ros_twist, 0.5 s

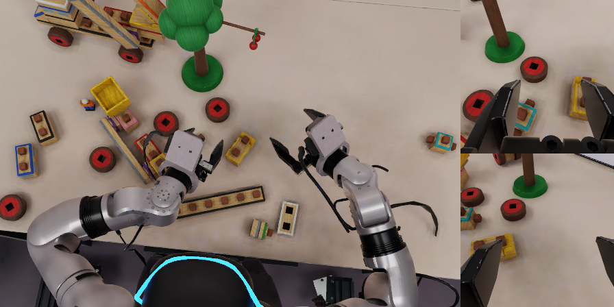R 360 -121 108, 65 65 -39, 71 -71 0, 80. L 322 35 119, 84 -31 -45, -35 -94 -1, 53. Camera 75 -31 917, 27 2 -96, 9 -100 0

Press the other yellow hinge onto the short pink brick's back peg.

right_twist: {linear: {x: 0.000, y: 0.002, z: 0.000}, angular: {x: 0.00, y: 0.00, z: 0.00}}
right_gripper: {position: 0.081}
left_twist: {linear: {x: -0.016, y: -0.056, z: -0.089}, angular: {x: -0.01, y: 0.05, z: -0.21}}
left_gripper: {position: 0.053}
